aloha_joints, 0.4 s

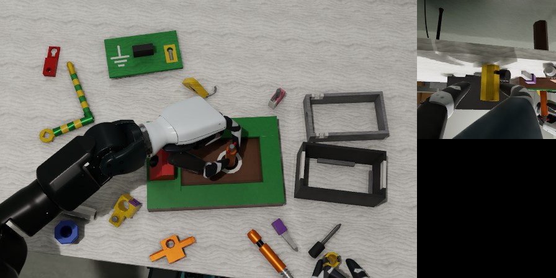R joints -22 -69 62 -39 -129 -7 9, 340 -196 46, 86 12 -49, -17 99 -4, 39, tips -6 63 201, 1 117 198, -12 80 139, -35 88 135, -57 99 133. L joints -57 29 -48 16 9 -12 -24, 493 -2 84, -33 -62 -71, 85 -53 7, 17, tips -15 90 186, -7 160 172, 5 111 123, 28 117 119, 51 127 115. Camera 196 -3 1006, 33 5 -94, 14 -99 0
[-0.994, 0.502, -0.845, 0.287, 0.152, -0.202, -0.417, 0.17, -0.015, 0.090, 0.186, -0.007, 0.160, 0.172, 0.005, 0.111, 0.123, 0.028, 0.117, 0.119, 0.051, 0.127, 0.115, -0.386, -1.199, 1.079, -0.682, -2.252, -0.129, 0.152, 0.41, -0.006, 0.063, 0.201, 0.001, 0.117, 0.198, -0.012, 0.080, 0.139, -0.035, 0.088, 0.135, -0.057, 0.099, 0.133]

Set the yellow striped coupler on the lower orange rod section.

[-0.994, 0.502, -0.845, 0.287, 0.152, -0.202, -0.417, 0.00, -0.015, 0.090, 0.186, -0.007, 0.159, 0.172, 0.005, 0.111, 0.123, 0.028, 0.117, 0.119, 0.051, 0.127, 0.115, -0.398, -1.190, 1.104, -0.663, -2.259, -0.103, 0.143, 0.47, -0.006, 0.063, 0.201, 0.001, 0.116, 0.198, -0.012, 0.080, 0.138, -0.035, 0.088, 0.135, -0.057, 0.099, 0.133]
